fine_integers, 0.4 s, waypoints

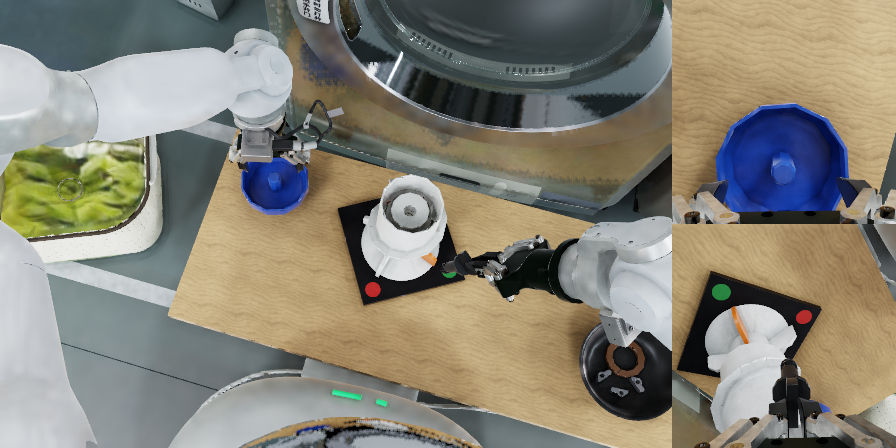R 390 -91 377, 16 51 -84, -82 55 18, 8. L 516 242 209, 0 0 -100, -24 97 0, 82. Camera 105 22 1264, 31 8 -95, 26 -97 0
38975,-9144,37707,-12061,24073,5625,772,51617,24222,20895,-3752,31169,-28,8193

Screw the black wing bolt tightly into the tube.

41180,-6384,40434,-17663,21604,3993,72,51634,24205,20920,-3767,31174,-27,8308
